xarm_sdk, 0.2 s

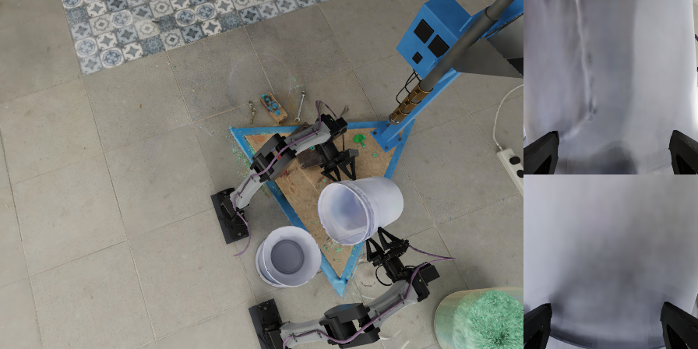R 430 -37 195, -6 98 -18, -32 -19 -93, 73. L 420 175 194, 20 -95 -25, 37 -16 92, 72. Camera 42 10 1262, 10 26 -96, 94 -35 0
right.set_servo_cartesian([429.8, -37.4, 194.7, -101.1, 19.0, -0.3])
right.set_gripper_position(689)
left.set_servo_cartesian([420.2, 175.0, 193.6, 105.1, 18.4, 16.6])
left.set_gripper_position(686)

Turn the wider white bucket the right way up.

right.set_servo_cartesian([417.0, -20.7, 209.6, -97.5, 34.9, 1.4])
right.set_gripper_position(678)
left.set_servo_cartesian([411.0, 151.3, 211.4, 104.9, 32.4, 17.5])
left.set_gripper_position(680)
